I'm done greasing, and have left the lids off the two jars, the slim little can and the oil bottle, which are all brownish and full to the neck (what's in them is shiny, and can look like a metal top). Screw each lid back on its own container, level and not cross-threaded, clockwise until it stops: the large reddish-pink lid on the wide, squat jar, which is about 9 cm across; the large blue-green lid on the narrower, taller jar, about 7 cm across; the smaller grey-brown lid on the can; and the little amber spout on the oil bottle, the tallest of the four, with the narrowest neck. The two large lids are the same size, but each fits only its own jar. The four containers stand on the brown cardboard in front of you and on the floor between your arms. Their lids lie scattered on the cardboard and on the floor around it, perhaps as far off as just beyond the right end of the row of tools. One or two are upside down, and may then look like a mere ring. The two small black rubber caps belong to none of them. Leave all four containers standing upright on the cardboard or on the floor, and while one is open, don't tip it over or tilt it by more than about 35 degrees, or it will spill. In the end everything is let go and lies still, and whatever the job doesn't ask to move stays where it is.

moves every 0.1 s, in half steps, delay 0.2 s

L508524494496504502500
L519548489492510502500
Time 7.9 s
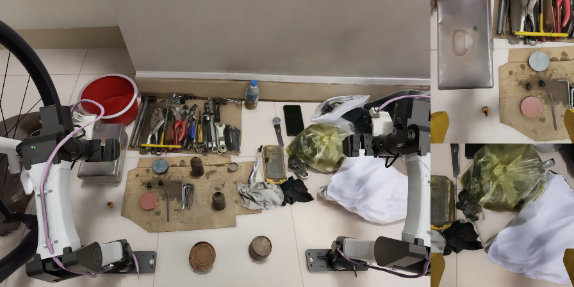C560 R610674350496589545600502505094 L410672344500588548600499503094

L535594476484522505500
L550618471479534509500
L556636467473546513500
L556642471469554516500
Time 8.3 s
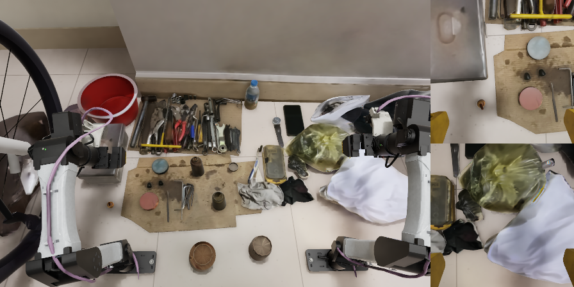C560 R610674350496589545600502505094 L414684340502592538600498497094

L553646475467558518500
L553650475467562518500
L547642478471558516500
L543632480477554515500
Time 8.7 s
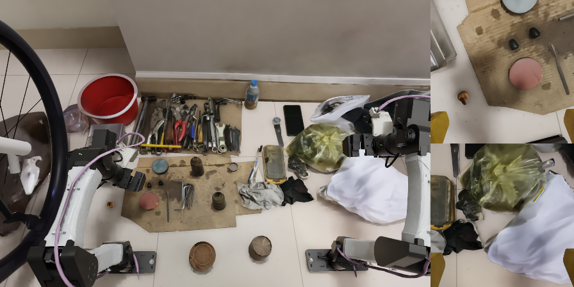C560 R610674350496589545600502505094 L424709332504599516595500470094

L532598492487542509500
L526574497494532508500
L514538507502520504500
L506518506502512502500
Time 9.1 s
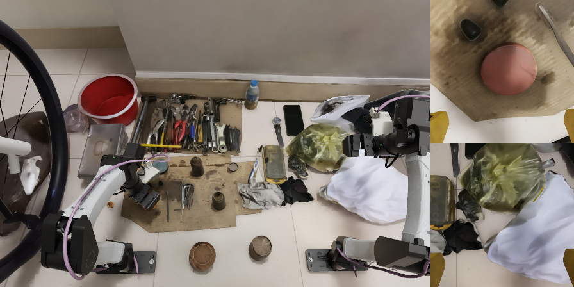C560 R610674350496589545600502505094 L431729327500600499584499446094

L502506504502506500500
hold
L500504494
L498504492
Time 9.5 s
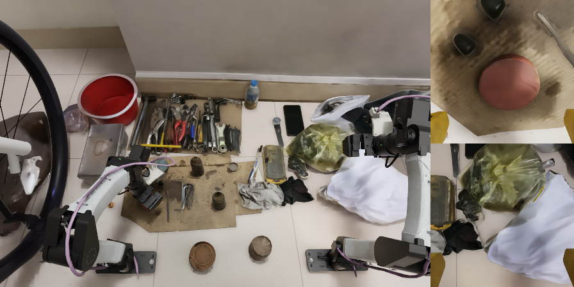C560 R610674350496589545600502505094 L432732329499600501581501442094

L498504492
L498502494
L500502494
hold
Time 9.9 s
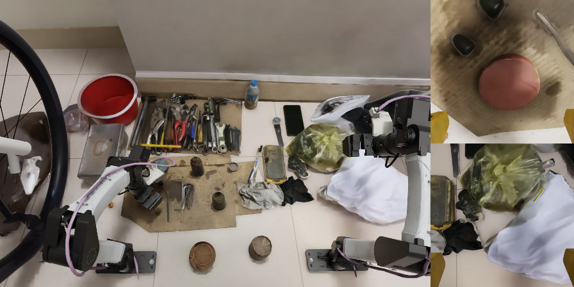C560 R610674350496589545600502505094 L432733328499600501581501441094

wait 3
L502512496
L504522494498502500500
L504540496
L506548504
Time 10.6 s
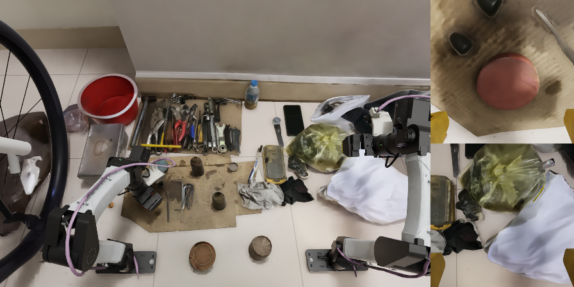C560 R610674350496589545600502505094 L432734327499600500580501440094

L503546510
L505538516508500498500
L505526520508500498500
L505522518508500498500
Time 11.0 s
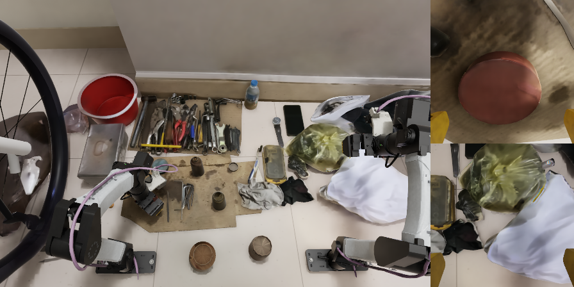C560 R610674350496589545600502505094 L432741325498600496580499440094

L503516516508500498500
L503514512506500498500
L501506512
L501504512
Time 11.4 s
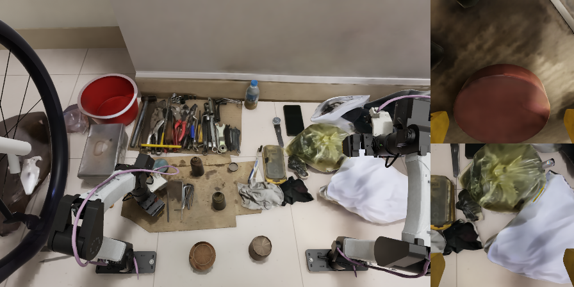C560 R610674350496589545600502505094 L432745326498600498580500439094

L502500508
L502500506
L502500506
L502500506
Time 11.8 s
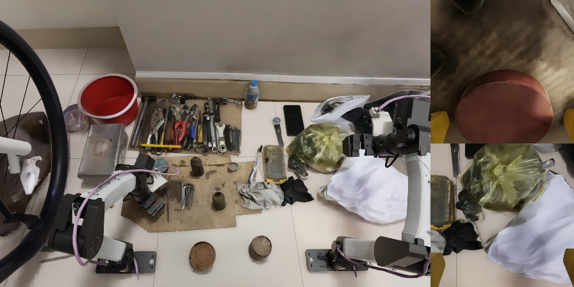C560 R610674350496589545600502505094 L433746327499600499579500439094

L502500504
hold
hold
hold
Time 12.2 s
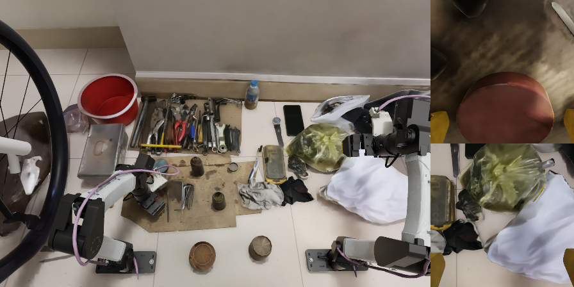C560 R610674350496589545600502505094 L433746327499600500579501439094

hold
L500500500500500500460
L500500500500500500460
L500500500500500500460
L500500500500500500460
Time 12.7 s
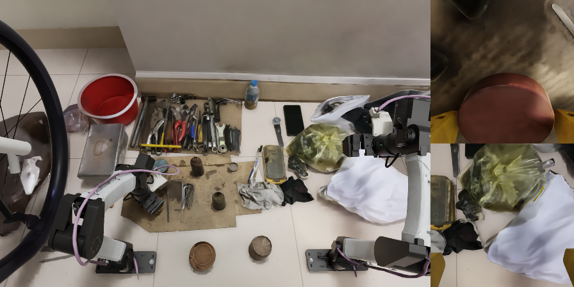C560 R610674350496589545600502505094 L433746327499600500579501439073

L500500500500500500460
L500500500500500500460
L500482500
L500462500
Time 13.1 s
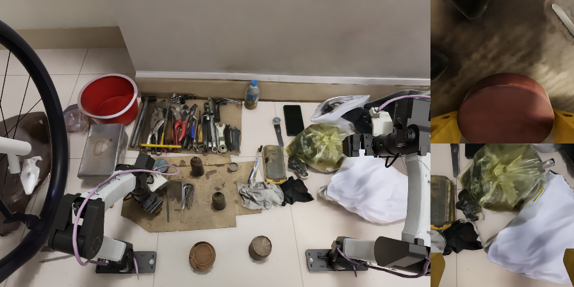C560 R610674350496589545600502505094 L433746327499600500579501439069

L504416496500486500490
L508374496502472500490
L525356481504456500490
L537364452498446500490
L551396417490442499490
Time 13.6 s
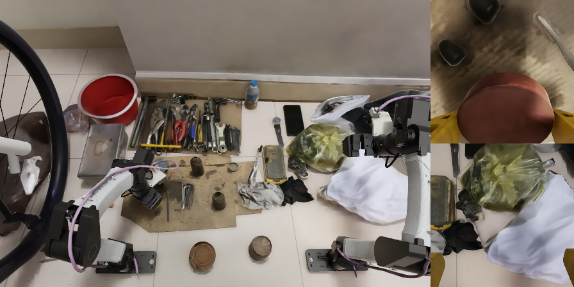C560 R610674350496589545600502505094 L434734329499600503583502444069

L559418401486438501490
L566440397488436501490
L569452402492436502490
L563464415496438502490
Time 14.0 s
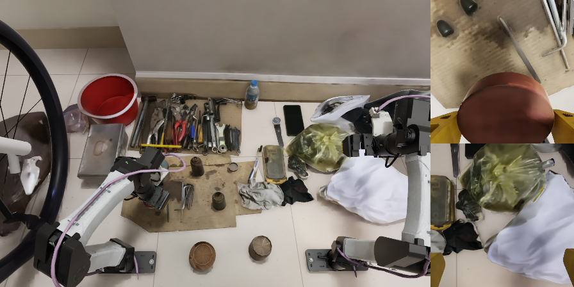C560 R610674350496589545600502505094 L445719320500600502592501461069

L556472429498440500490
L549478443500442500490
L547482448502446498490
L557484441502444498490
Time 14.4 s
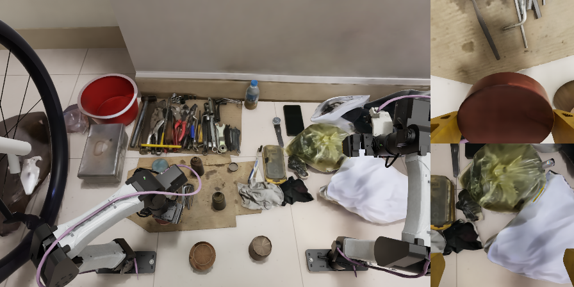C560 R610674350496589545600502505094 L457716306498600499598502480069

L570486434500440498490
L582490426500434498490
L588494425500430498490
L596502421502426496490
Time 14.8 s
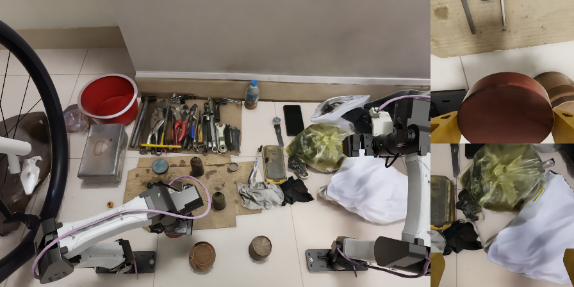C560 R610674350496589545600502505094 L466715296498600499600502496069

L601506417502426496490
L596512425502434494490
L588514435502442494490
L564512457502454494490
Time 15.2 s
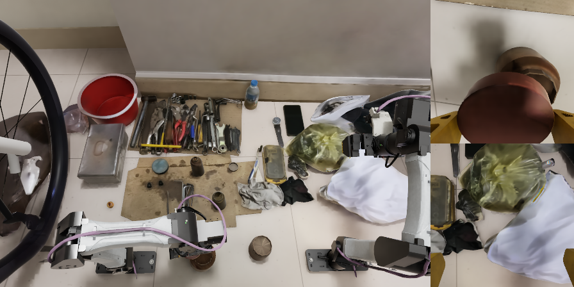C560 R610674350496589545600502505094 L482717280496600499597504523069

L548506473502464494490
L527498489502476494490
L516492497502484496490
L510490503502490498490
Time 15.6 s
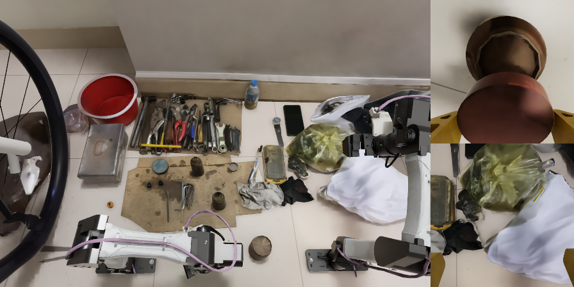C560 R610674350496589545600502505094 L491721272497600499591503541069

L506490502502492498490
L506490502
L504490502
L502492502
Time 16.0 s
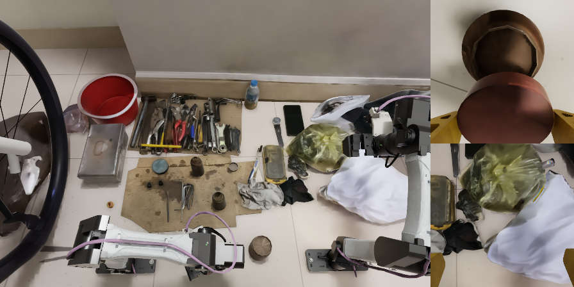C560 R610674350496589545600502505094 L492721271498600499590502544069

L498496504
L496498504
L496498502
L496498502
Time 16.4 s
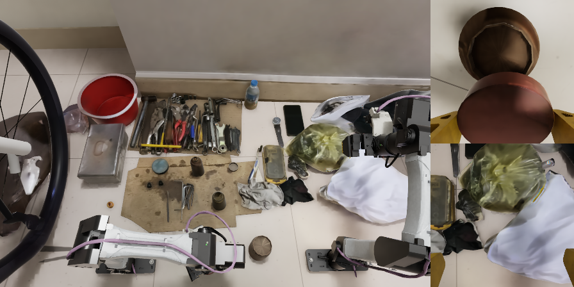C560 R610674350496589545600502505094 L494720271500600499589500546069

L496500502
hold
hold
hold
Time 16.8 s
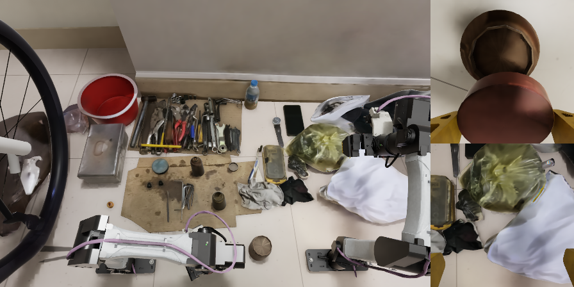C560 R610674350496589545600502505094 L493720272499600500589501546069

hold
L493502510498500500507
L487504519
L478516531
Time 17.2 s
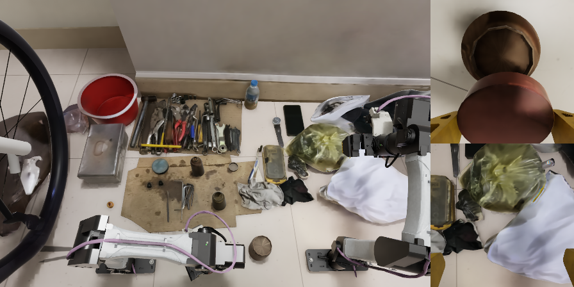C560 R610674350496589545600502505094 L493720272499600500589501546069

L468526542500502500500
L476536531500506498500
L491538518500508494500
L506536508499508490500
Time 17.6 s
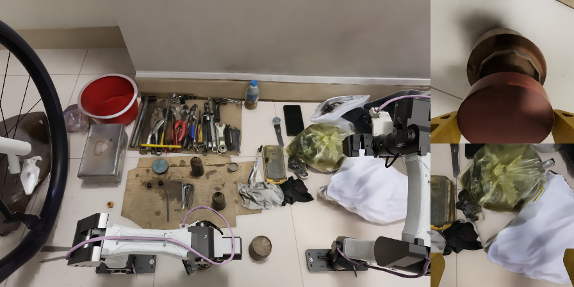C560 R610674350496589545600502505094 L489723276495600500588504548069

L508534506499506490500
L510528505499502490500
L502528502
L498524500
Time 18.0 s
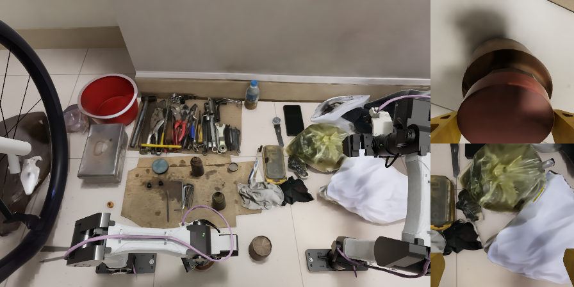C560 R610674350496589545600502505094 L489728278497600501589502546069

L500520498
L500516498
L500512498
L498512498
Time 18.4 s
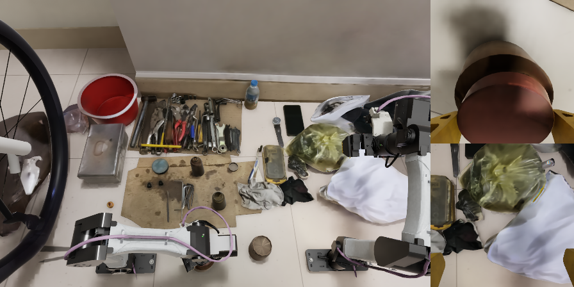C560 R610674350496589545600502505094 L489731278498600501589501546069

L500510498
L498512498
L498512498
L498510500
L498508500
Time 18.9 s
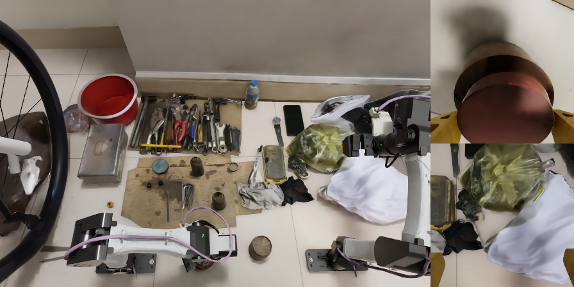C560 R610674350496589545600502505094 L489731278499600501589501545069

L498508500
L498506500
L498506500
L498508500
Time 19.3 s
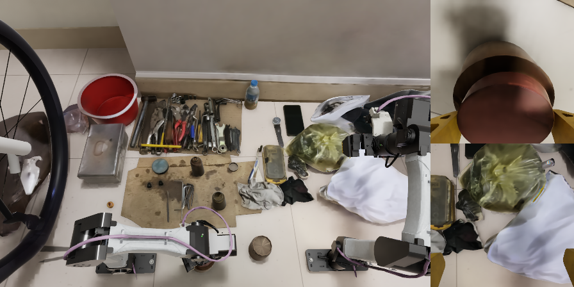C560 R610674350496589545600502505094 L489731278499600500589501545069

L498508500
L498506500
L498506500
L498506500
L498506500
L494508500500502504500
L490510499500502506500
L488514499500506508500
L486516499499512510500
L486516499499556510500
L484516499500596508500
L484516499500630508500
L484516499500646508500
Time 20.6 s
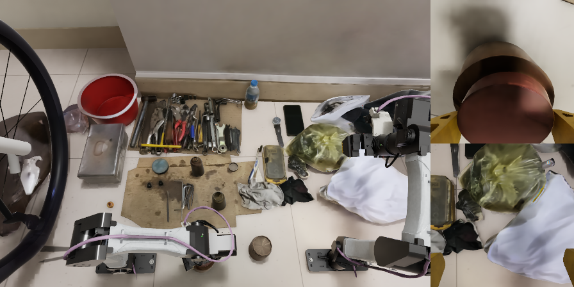C560 R610674350496589545600502505094 L489731278499600500594501534069

L484516499500654508500
L484516499500658508500
L484516499500660508500
L484516501499662510500
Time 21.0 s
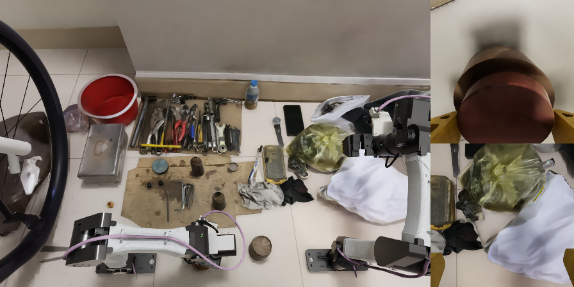C560 R610674350496589545600502505094 L488731278500600500597501478070

L484516501499662510500
L486514501500662508500
L486514499498618508500
L486514499499576510500
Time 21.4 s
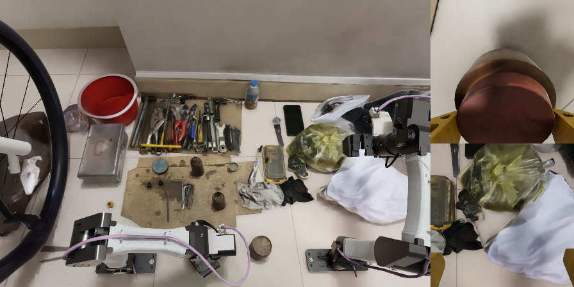C560 R610674350496589545600502505094 L488732278500600501547501412070

L492506500500540506500
L498498502500522502500
L498498502500514502515
L498498502500508502515
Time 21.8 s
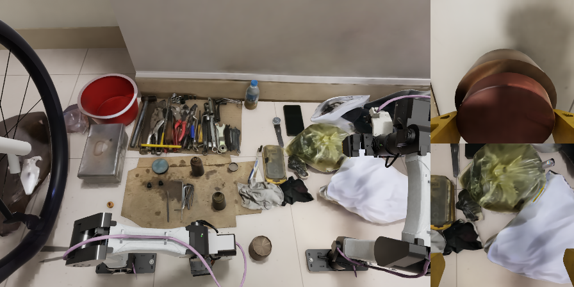C560 R610674350496589545600502505094 L488732279500600501511500401070

L498498500500506502510
L498496502
L498496502
L498496502
